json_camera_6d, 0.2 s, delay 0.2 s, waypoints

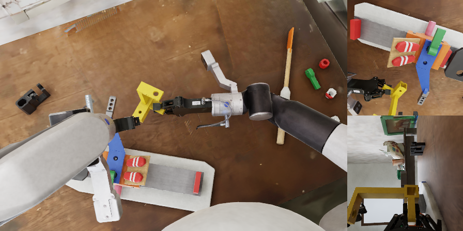R -39 -20 926, -100 5 4, 6 30 95, 12. L -114 18 777, 11 -5 99, -98 16 11, 20. Camera 979, 0 -28 -96
{"right": {"position": [-0.039, -0.020, 0.926], "rotation": [-0.036, -0.953, 0.299, 0.056, 0.297, 0.953], "gripper": 0.012}, "left": {"position": [-0.114, 0.018, 0.777], "rotation": [0.160, 0.987, 0.031, -0.981, 0.156, 0.115], "gripper": 0.020}}

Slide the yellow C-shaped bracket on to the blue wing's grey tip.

{"right": {"position": [-0.049, -0.012, 0.924], "rotation": [-0.027, -0.933, 0.358, 0.036, 0.357, 0.934], "gripper": 0.000}, "left": {"position": [-0.103, -0.012, 0.799], "rotation": [-0.120, 0.987, 0.107, -0.975, -0.137, 0.173], "gripper": 0.019}}
